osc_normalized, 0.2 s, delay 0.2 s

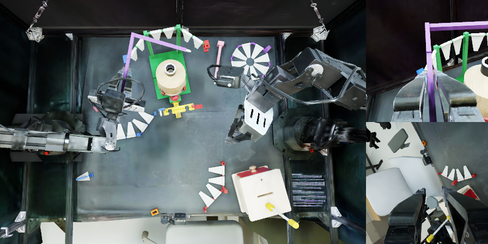R -12 -116 364, -51 46 -73, 61 -41 -68, 22. L 185 157 252, 97 -20 -13, -22 -96 -16, 8. Camera -20 6 857, 9 -2 -100, -1 -100 2

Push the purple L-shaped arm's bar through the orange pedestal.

[0.000, 0.000, 0.000, 0.000, 0.000, 0.000, 0.27, -0.045, -0.059, 0.010, -0.004, -0.032, -0.040, 1.00]
